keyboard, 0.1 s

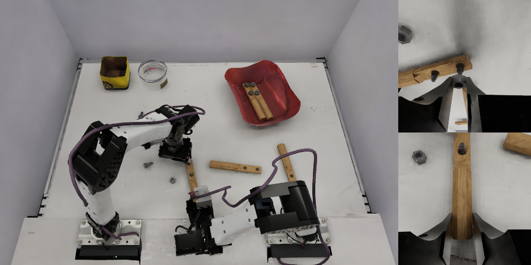R -4 957 254, -19 44 88, 98 -1 22, 27. L -44 923 406, 0 100 1, 20 -1 98, 19. Camera 978, 0 87 49, 100 0 0

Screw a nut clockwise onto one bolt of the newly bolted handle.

R> x27 L> x19
